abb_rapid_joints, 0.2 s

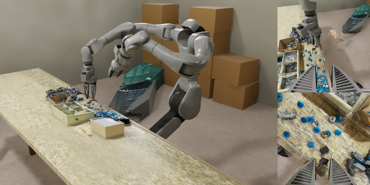R joints 14 -32 -123 -60 48 -51 58, 604 -299 35, 0 0 -100, 83 -55 0, 34. L joints 16 54 50 -113 -44 57 -59, 505 -8 270, 9 -71 -70, -99 -10 -3, 39. Camera 961 1686 797, -32 -88 -34, -94 34 0
T_ROB_R: MoveAbsJ [14.3,-31.6,-122.5,-59.7,47.8,-51.2,57.6], vmax, fine, tool0;
T_ROB_R: g_MoveTo 34.3;
T_ROB_L: MoveAbsJ [16.1,53.8,50.4,-113.0,-44.0,57.0,-59.1], vmax, fine, tool0;
T_ROB_L: g_MoveTo 38.7;

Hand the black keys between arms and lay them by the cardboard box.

T_ROB_R: MoveAbsJ [13.9,-31.9,-122.3,-59.9,48.0,-51.2,56.8], vmax, fine, tool0;
T_ROB_R: g_MoveTo 36.2;
T_ROB_L: g_MoveTo 40.4;
